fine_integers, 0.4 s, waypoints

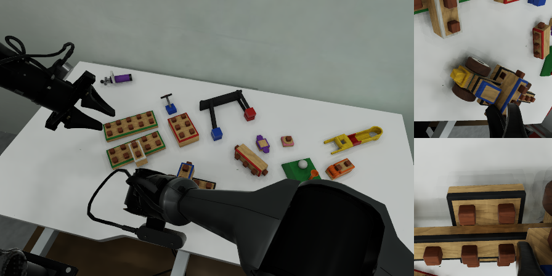R 224 89 94, 34 -2 -94, 6 100 -1, 31. L 312 263 226, 19 -62 -76, 46 -63 62, 38. Camera 21 -22 643, 56 12 -82, 21 -98 0
22430,8887,9365,768,27965,-220,3124,31203,26317,22589,23437,6764,182,3768

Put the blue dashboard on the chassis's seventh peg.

22325,9411,9186,790,27938,-210,0,31226,26340,22579,23444,6773,198,3694
